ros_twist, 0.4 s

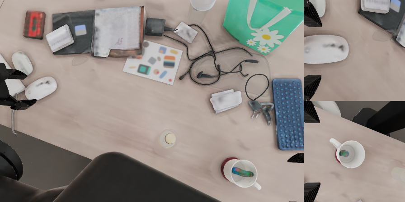R 180 -384 201, -11 33 -94, 96 29 -1, 105. L 183 506 57, 33 -34 -88, -71 -71 1, 92. Camera 151 23 940, 16 6 -99, 34 -94 0

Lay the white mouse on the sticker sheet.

right_twist: {linear: {x: 0.000, y: 0.000, z: 0.000}, angular: {x: 0.00, y: 0.00, z: 0.00}}
right_gripper: {position: 0.105}
left_twist: {linear: {x: -0.001, y: 0.007, z: -0.002}, angular: {x: 0.00, y: 0.00, z: 0.00}}
left_gripper: {position: 0.092}
